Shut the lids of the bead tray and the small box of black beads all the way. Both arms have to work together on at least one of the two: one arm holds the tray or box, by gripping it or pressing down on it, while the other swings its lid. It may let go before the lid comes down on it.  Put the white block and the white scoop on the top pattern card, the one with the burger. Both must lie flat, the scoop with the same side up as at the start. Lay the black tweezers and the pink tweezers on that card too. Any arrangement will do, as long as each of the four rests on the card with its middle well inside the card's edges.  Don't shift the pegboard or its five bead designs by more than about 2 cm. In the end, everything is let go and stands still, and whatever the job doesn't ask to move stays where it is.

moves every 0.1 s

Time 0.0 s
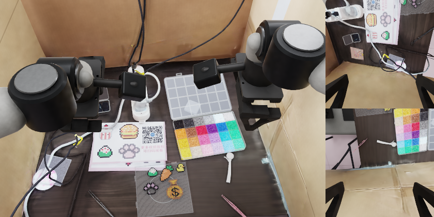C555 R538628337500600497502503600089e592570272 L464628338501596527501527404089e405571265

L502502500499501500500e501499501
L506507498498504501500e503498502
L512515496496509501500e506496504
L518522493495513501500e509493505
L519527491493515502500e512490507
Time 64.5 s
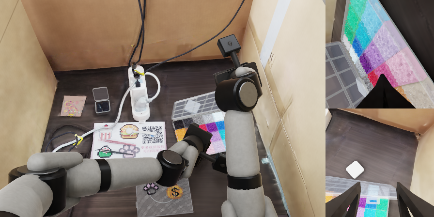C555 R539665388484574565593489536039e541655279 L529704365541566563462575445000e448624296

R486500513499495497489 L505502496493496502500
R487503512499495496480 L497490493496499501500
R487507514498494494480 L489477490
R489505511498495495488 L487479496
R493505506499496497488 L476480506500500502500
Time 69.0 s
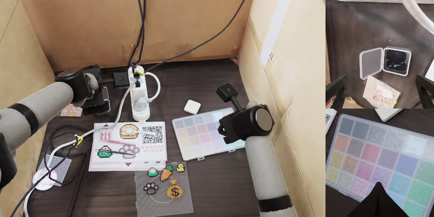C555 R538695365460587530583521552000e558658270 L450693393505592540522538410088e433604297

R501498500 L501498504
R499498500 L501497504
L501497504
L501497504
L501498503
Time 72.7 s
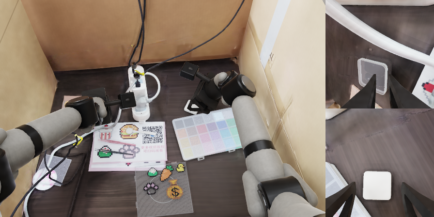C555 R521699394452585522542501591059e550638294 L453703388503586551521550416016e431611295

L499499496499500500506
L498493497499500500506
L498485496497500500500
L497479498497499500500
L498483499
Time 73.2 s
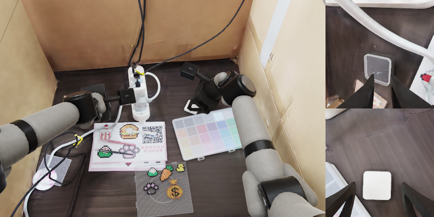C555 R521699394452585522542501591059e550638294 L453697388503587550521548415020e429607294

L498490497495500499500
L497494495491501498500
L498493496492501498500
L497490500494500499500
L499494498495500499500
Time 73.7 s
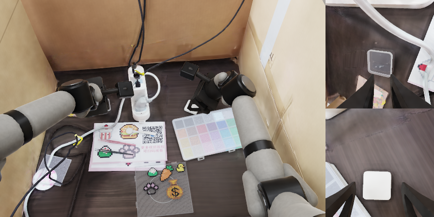C555 R521699394452585522542501591059e550638294 L452693387504591541520539410020e429603295

L500495498495500499500
L502494498495501498500
L501492499495501498500
L502495500496500499500
L502498500
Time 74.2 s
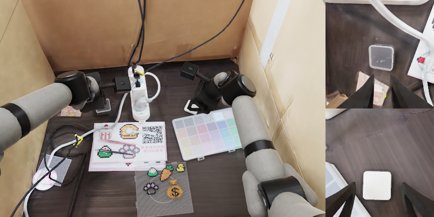C555 R521699394452585522542501591059e550638294 L451691387505593536520534408020e429601295

L504500498
L502501497
L501501498
hold
hold
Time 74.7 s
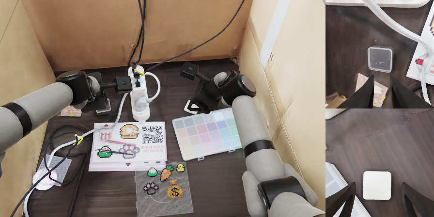C555 R521699394452585522542501591059e550638294 L452691387505594535520533408020e430601296

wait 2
R500503498500501500491
R500505497500502500491
R500505497500502500494
R501509496
R501510497
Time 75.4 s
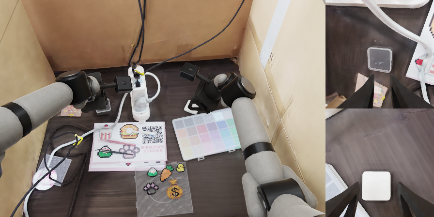C555 R521700394452585524544500590049e550639294 L452691387505594534520533408020e430601296

R500508498
R500509498
R499508499
R499508498
R499505500
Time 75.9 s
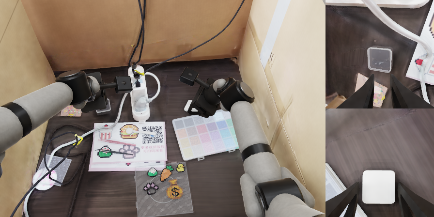C555 R521705393452585523544501590049e549639294 L452691387505594534520533408020e430601296

R500506500
R500507500
R499507500
R499509498
R500500500
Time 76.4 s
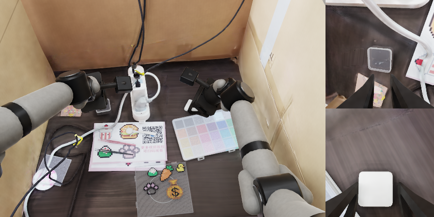C555 R521706394452585524544499590049e548637295 L452691387505594534520533408020e430601296

R500500500
hold
R500502498
R500502498500500500480
R500501498500500500480
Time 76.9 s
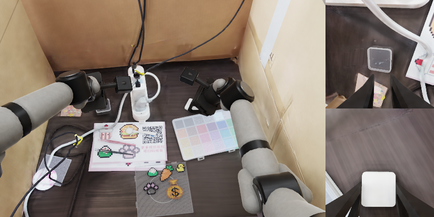C555 R521705395452585524544500590041e548636296 L452691387505594534520533408020e430601296

R500501499500500500489
R500501499500500500489
R500501499500500500489
hold
R501496499
R501491500
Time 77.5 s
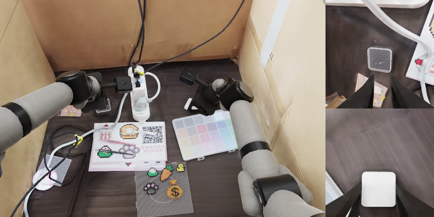C555 R521705395453585524544499590041e548637295 L452691387505594534520533408020e430601296

R501480500
R501472500
R501480500
R502494500
R501503497
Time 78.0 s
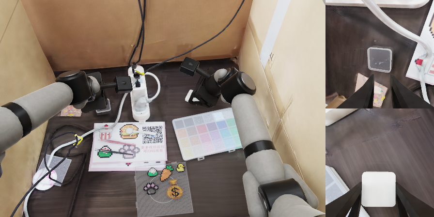C555 R521696395453584525544498590041e551639293 L452691387505594534520533408020e430601296

R501503497
R500502498
R500502498
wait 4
R491499490
R482498481
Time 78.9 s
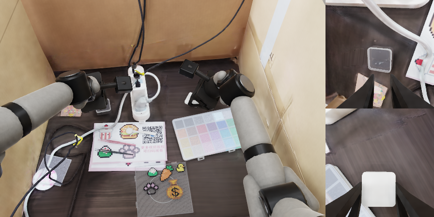C555 R519696392453585524544499590041e551641291 L452691387505594534520533408020e430601296

R475498474
R476499473
R478499472
R487499484
R488500485
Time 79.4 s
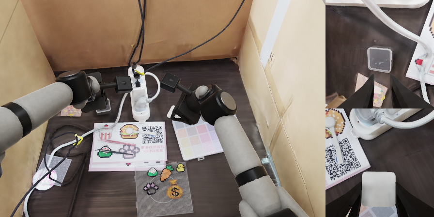C555 R507695380451584523543500590041e552650283 L452691387505594534520533408020e430601296

R484499480501502499490
R475499473
R485501484
R490501487
R486500483
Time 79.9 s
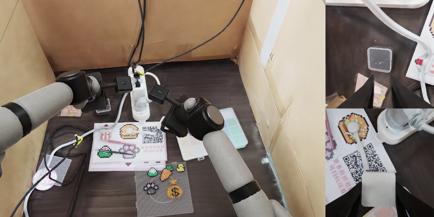C555 R499696370452585523544500590041e552655277 L452691387505594534520533408020e430601296

R475501475
R485502484
R489504488
R485506484
R480506481501501500490
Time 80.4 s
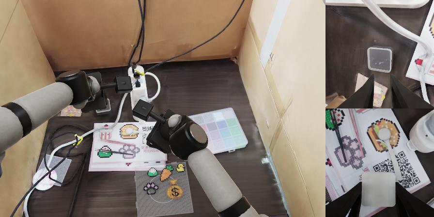C555 R489699359452585523544500590041e550658271 L452691387505594534520533408020e430601296

R489514490
R499517502e497503496
R501512505e499501499
R500507502
R500501504501500500515
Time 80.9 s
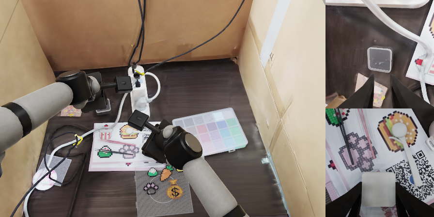C555 R487705357453585523545501589042e549660269 L452691387505594534520533408020e430601296

R501500504501500500515
R500499503502500500513
R500497504
R500493504
R500489503
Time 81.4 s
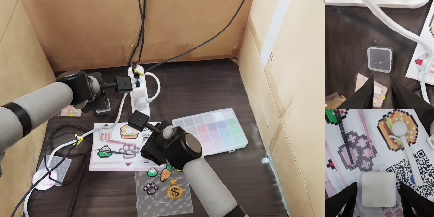C555 R487705357453585524545500589055e549660269 L452691387505594534520533408020e430601296

R500478503
R501469503
R506465502
R512466501
R517476499
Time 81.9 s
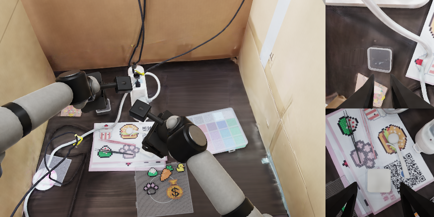C555 R489692356452584524545501589055e553657271 L452691387505594534520533408020e430601296

R517483498
R512491499
R506495501
R502496502
R501496502
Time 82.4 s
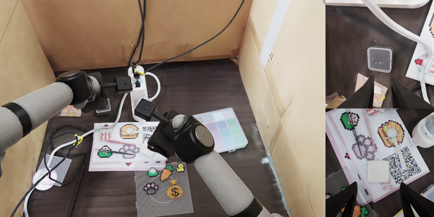C555 R492689355452585523545500590055e557657271 L452691387505594534520533408020e430601296

R501496502
R501497502
R501498501
hold
hold
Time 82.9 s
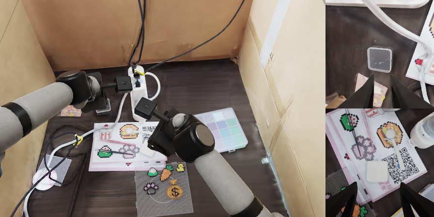C555 R492689355452585524545500589055e557656271 L452691387505594534520533408020e430601296

hold
hold
hold
hold
hold
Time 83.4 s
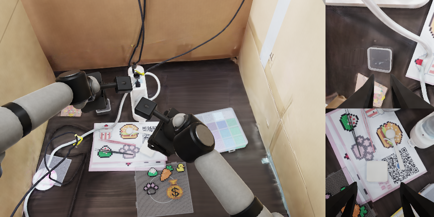C555 R492689355452585524545500589055e557656271 L452691387505594534520533408020e430601296

hold
hold
hold
hold
hold
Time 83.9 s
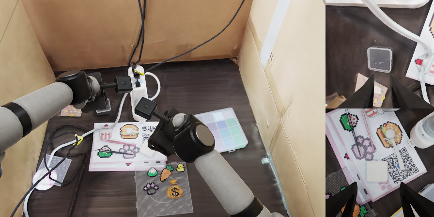C555 R492689355452585524545500589055e557656271 L452691387505594534520533408020e430601296

done
